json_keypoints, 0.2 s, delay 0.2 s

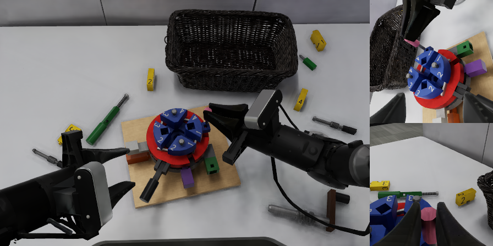R 318 -48 161, 53 83 -17, 84 -54 0, 13. L 186 93 220, 53 -66 -52, -77 -12 -63, 43. Camera -9 9 698, 50 -1 -87, -1 -100 1
{"right": {"points": [254.0, -147.1, 181.8, 303.8, -38.6, 161.3, 331.8, -56.5, 161.4]}, "left": {"points": [121.7, 172.7, 282.9, 161.3, 89.2, 200.1, 209.8, 96.6, 240.0]}}

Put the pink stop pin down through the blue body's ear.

{"right": {"points": [252.3, -145.9, 170.9, 307.7, -41.1, 149.7, 324.5, -51.9, 149.7]}, "left": {"points": [121.5, 172.6, 282.8, 161.0, 89.2, 199.8, 209.8, 96.5, 240.0]}}
